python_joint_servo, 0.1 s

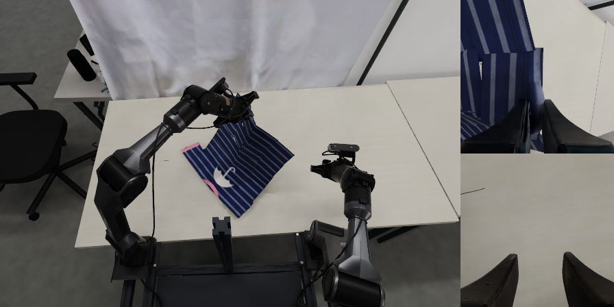R joints -19 45 -32 8 45 -13, 208 -358 176, 59 -11 -80, -19 -98 -1, 36. L joints -43 108 -107 -14 53 -54, 342 -81 310, 35 -59 -73, 12 -74 66, 12. Camera -175 -18 939, 51 0 -86, -4 -100 -2
right.servo_j([-0.332, 0.793, -0.553, 0.148, 0.783, -0.233])
right.gripper.move(0.036)
left.servo_j([-0.750, 1.891, -1.867, -0.239, 0.930, -0.951])
left.gripper.move(0.012)

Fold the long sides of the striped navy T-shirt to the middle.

left.servo_j([-0.690, 1.943, -2.049, -0.458, 1.014, -0.759])
left.gripper.move(0.000)
